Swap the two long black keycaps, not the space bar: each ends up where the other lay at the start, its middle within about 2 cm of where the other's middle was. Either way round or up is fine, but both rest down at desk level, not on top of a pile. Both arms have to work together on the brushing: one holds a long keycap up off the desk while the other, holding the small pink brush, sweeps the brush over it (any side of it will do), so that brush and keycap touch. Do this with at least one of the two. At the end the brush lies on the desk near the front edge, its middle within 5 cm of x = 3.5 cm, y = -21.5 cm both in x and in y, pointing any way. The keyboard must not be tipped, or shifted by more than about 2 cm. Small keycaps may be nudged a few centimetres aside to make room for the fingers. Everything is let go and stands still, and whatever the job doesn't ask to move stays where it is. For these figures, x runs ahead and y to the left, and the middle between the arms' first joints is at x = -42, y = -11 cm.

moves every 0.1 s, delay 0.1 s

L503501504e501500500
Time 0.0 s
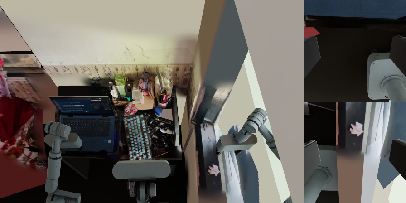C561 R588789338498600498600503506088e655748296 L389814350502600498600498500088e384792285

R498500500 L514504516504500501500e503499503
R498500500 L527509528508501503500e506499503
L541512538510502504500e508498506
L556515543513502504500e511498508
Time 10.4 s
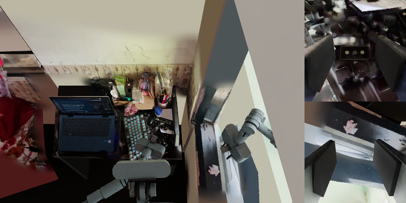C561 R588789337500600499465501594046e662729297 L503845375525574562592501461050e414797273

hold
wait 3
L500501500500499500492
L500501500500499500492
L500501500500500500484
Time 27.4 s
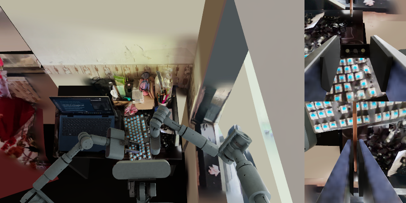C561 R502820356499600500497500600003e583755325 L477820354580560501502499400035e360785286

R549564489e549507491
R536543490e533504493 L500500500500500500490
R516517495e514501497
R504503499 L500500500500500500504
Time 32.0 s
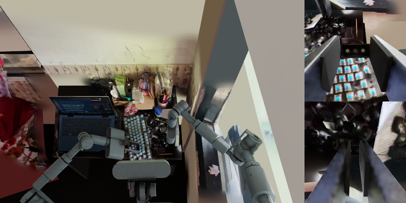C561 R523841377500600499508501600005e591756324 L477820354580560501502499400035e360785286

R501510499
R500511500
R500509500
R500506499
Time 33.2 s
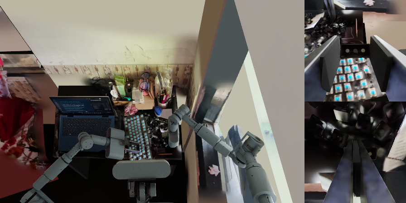C561 R525845373500600499498501600000e595758323 L477820354580560501502499400035e360785286

R500497507
R500499512
R500502509
R499505505
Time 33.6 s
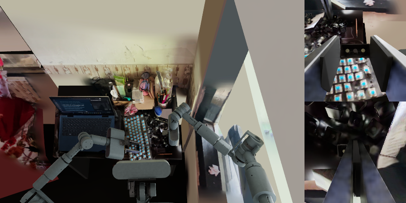C561 R525844376501600499498501600000e594757323 L477820354580560501502499400035e360785286

R500505502
R500504499
R500502495
R500501491
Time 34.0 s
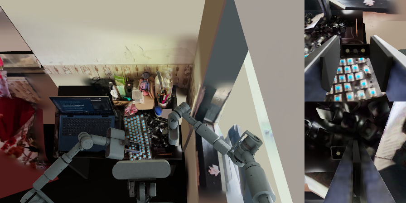C561 R525846377500600499498501600000e593757324 L477820354580560501502499400035e360785286

R501501494
R501501495
R500500494
R500497496
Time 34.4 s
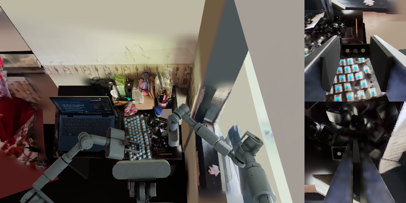C561 R524846375500600500498500600000e594758323 L477820354580560501502499400035e360785286

R500494499
R500493499500500496514
R500494498500500491513
R498493497500500486527
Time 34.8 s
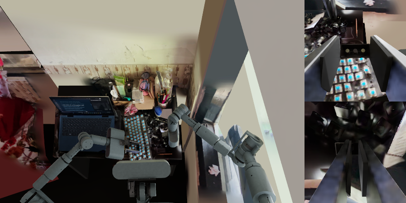C561 R525844373505600499498501600011e592757324 L477820354580560501502499400035e360785286

R498493496500500483521
R497493496500499483527
R497494496500499484520
R497497498501500491507
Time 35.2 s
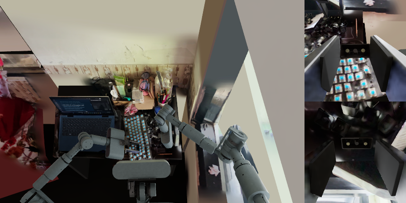C561 R525841372529596499498502600052e577753326 L477820354580560501502499400035e360785286

R498501500
R501502500
R501502500
R501503500
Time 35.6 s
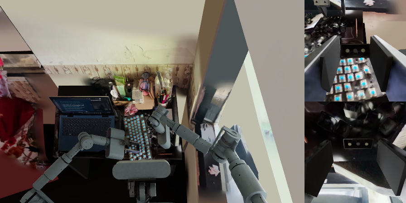C561 R525841371534594500498501600055e571751326 L477820354580560501502499400035e360785286

R501503500
hold
hold
hold
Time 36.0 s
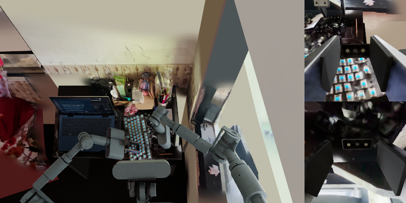C561 R525842371534594500498500600055e571751326 L477820354580560501502499400035e360785286

hold
R501502501
R501503502
R501503502
R501503501
R502503500
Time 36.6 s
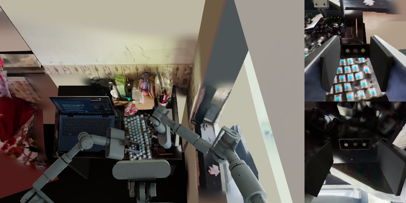C561 R526843372534594500498500600055e571751326 L477820354580560501502499400035e360785286

R501503500
R501502500500501499500
R501502500
R500502501
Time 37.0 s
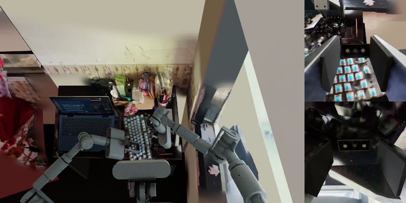C561 R526844372534594500499500600055e571752325 L477820354580560501502499400035e360785286

R501502500
R501502500
R501502500
R500502500
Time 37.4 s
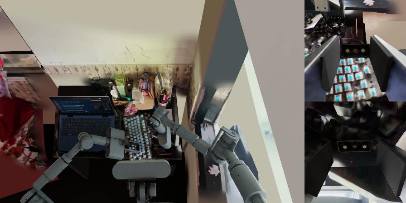C561 R526845372534594500499500600055e570752325 L477820354580560501502499400035e360785286

R501502500
R501502500
R501502500
R501503500
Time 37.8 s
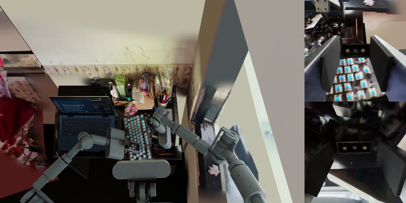C561 R526846372534594500499500600055e570752325 L477820354580560501502499400035e360785286

R501502500
hold
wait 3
R500500500500500500493
R500501500499500500493
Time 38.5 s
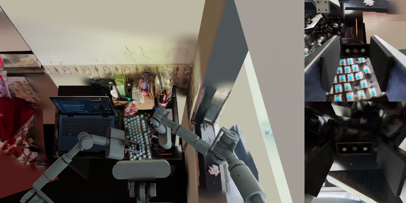C561 R527846372534594500499500600053e570752325 L477820354580560501502499400035e360785286

R500500500500500500484
R500500500500500500486
R500500500500500500492
R500500500500500500493
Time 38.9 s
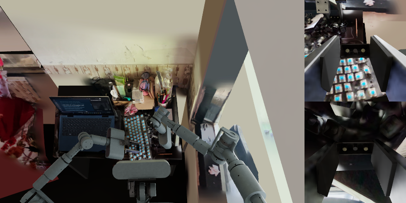C561 R527846373534594500499501600041e570752325 L477820354580560501502499400035e360785286

R499499500500500500493
R499498500
R497494500
R494489500
R494488500
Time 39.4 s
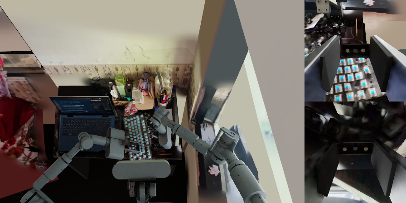C561 R527845372535594499499501600040e570752325 L477820354580560501502499400035e360785286

R495488500
R495488500
R497493501
R499498501
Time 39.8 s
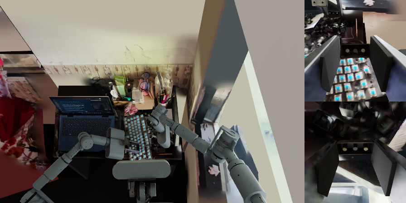C561 R525841372535594499499501600040e569750326 L477820354580560501502499400035e360785286

hold
hold
R498500500500495500490
R496500501500491500490
R493500502500487500490
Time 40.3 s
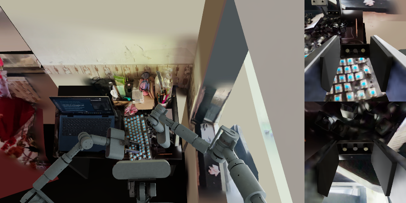C561 R524840372535594501495501600040e569750326 L477820354580560501502499400035e360785286

R491499502500483500490
R490499502500482500490
R490499502500482500490
R490500502500482500490
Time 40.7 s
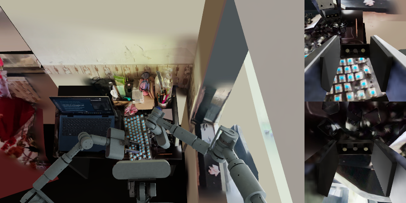C561 R519840373533594509470502595040e570750326 L477820354580560501502499400035e360785286

R490500502500482500490
R491499502500482500490
R491499502500481500490
R491500503501481500490
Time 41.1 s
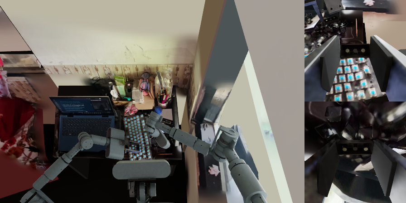C561 R515840374529594517445502583040e572750327 L477820354580560501502499400035e360785286

R491500503501482500490
R491500502500482500490
R490499502500482500490
R490499502500482500490
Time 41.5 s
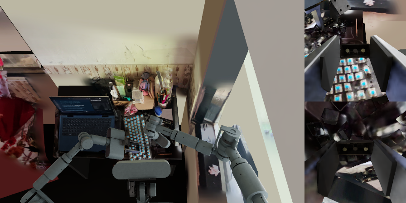C561 R511840375522594525424501565040e575749327 L477820354580560501502499400035e360785286

R491500502500482500490
R492500502500483500490
R492499502500484500490
R495499502500490499490
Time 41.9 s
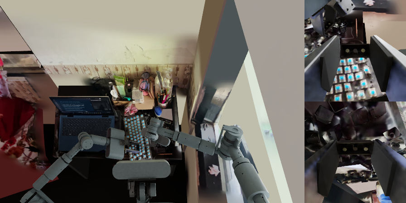C561 R507840375515594530409501542040e577748328 L477820354580560501502499400035e360785286

R495500502500491499490
R493500501500488500490
R494500501500489500490
R498500501500494500490
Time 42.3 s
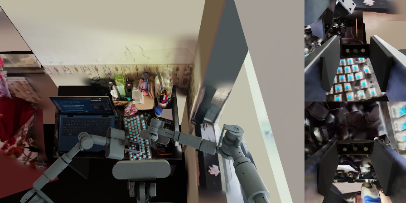C561 R504840376510594532404501527040e579747329 L477820354580560501502499400035e360785286

R497500501500494500490
R496500501500492500490
R496499501500492500490
R496500501500493500490
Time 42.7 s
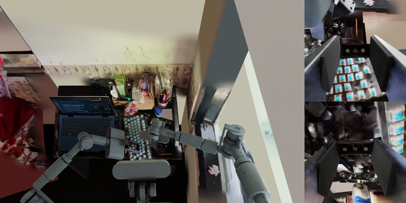C561 R502840376506594533401501516040e580747329 L477820354580560501502499400035e360785286

R497500501500495500490
R498501500500497500490
R499502500500498500490
R499503500500498500490
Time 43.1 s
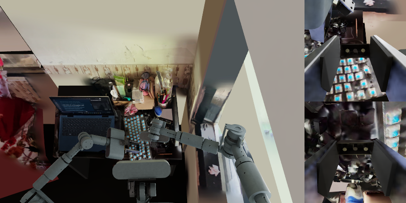C561 R501840377504594533400501509040e581746329 L477820354580560501502499400035e360785286

R499502501
R500502500500498500490
R499502500
R500503500500499500490
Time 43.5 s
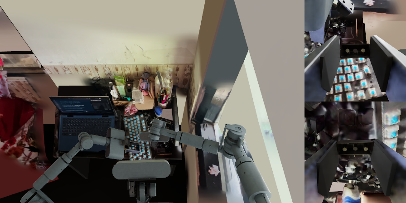C561 R501840377503594534400501507040e581746329 L477820354580560501502499400035e360785286

hold
R500501500
R500502501
R500503500
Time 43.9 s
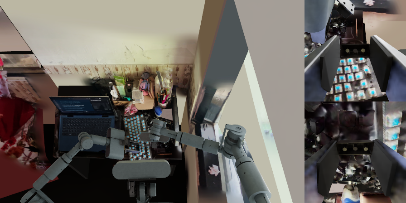C561 R501841377503594533400501506040e581747329 L477820354580560501502499400035e360785286

R500502500
R500502500
R500502500
hold
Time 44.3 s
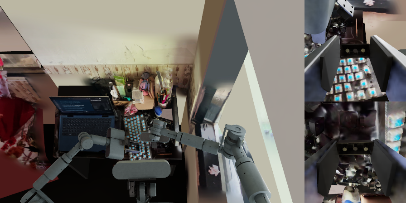C561 R501842377503594533400501506040e581747329 L477820354580560501502499400035e360785286

hold
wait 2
R500502499
R501504499
R501506499
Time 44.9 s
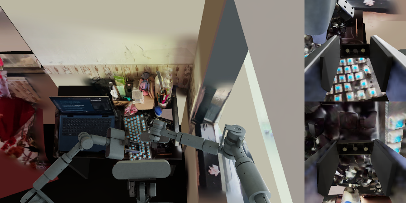C561 R501843377503594533400501506040e581748329 L477820354580560501502499400035e360785286

R501507499
R501505499
R500504500
R500505500
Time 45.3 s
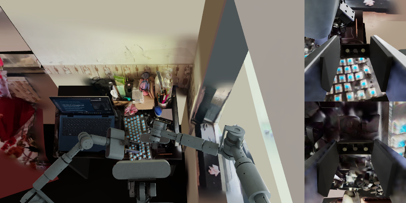C561 R501845377503594534400501506040e581749328 L477820354580560501502499400035e360785286

R500504499500499500509
R500503499
R501502499500500500514
R501501499500500500506
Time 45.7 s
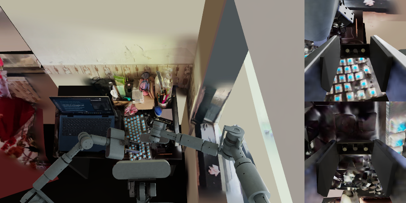C561 R500845377502594535400500506045e581749328 L477820354580560501502499400035e360785286

R501496499
R500490499
R500492500
R499491501
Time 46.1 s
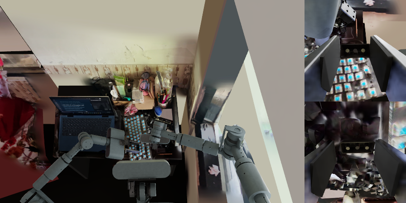C561 R501844376503594534400501506048e581748328 L477820354580560501502499400035e360785286

R500488500
R500492500
R500498501
hold
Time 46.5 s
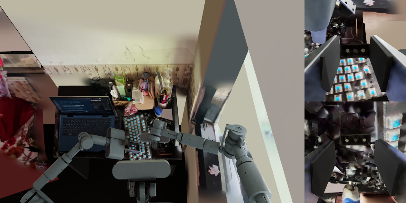C561 R501841376502594534400500505048e582746329 L477820354580560501502499400035e360785286

hold
R508496499498500499500e507497501
R530487496494502499500e526490504
R555473493490503500500e551481505
R574459487487503500500e570473502
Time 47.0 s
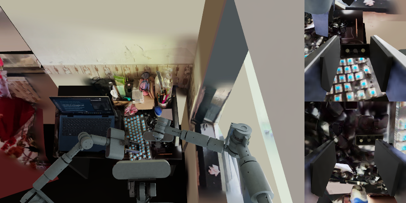C561 R509837374503596527400502507048e590743330 L477820354580560501502499400035e360785286

R580447479486502501500e578467496
R578440473486501502500e578465488
R569441469488500503500e570466482
R553451471491499503500e555472481
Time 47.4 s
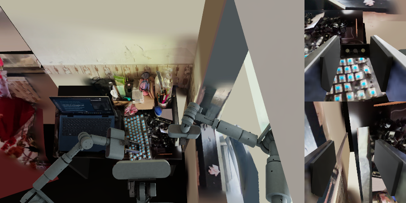C561 R541815364502600506400502508048e619731329 L477820354580560501502499400035e360785286

R533469481495499501500e533483487
R512487493e512493495
R502497500
hold
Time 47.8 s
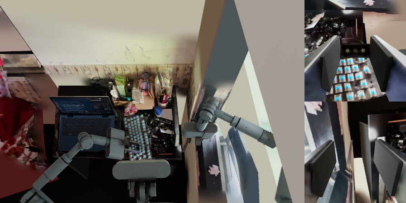C561 R553804358501600499400501507048e632724324 L477820354580560501502499400035e360785286

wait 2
L503501505501499500500e504501501
L510505517502498500500e516504504
L519509530502497499500e532507507
L529511539502496498500e546508510
